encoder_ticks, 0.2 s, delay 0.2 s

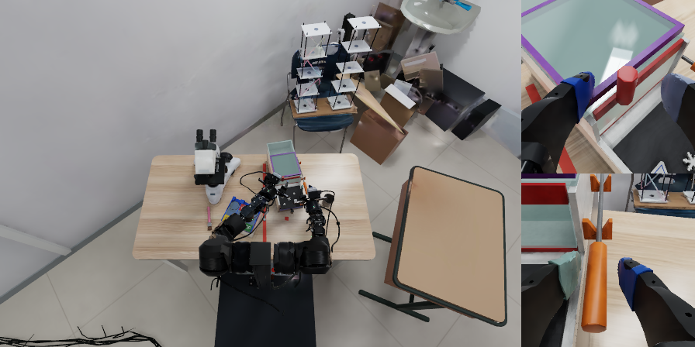R joints 10 18 -5 55 12 13 23, 412 -203 131, 96 17 -22, 17 -98 0, 28. L joints -38 -4 54 61 -30 11 9, 427 -84 191, 77 -54 -34, -57 -82 0, 50. Camera -167 -11 1354, 47 2 -88, 1 -100 -2
2165,2251,1996,2676,2186,2196,2305,28,1611,2004,2668,2743,1704,2177,2152,50

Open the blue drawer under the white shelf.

2054,2269,2022,2806,2206,2191,2282,29,1659,1922,2669,2897,1701,2203,2206,57
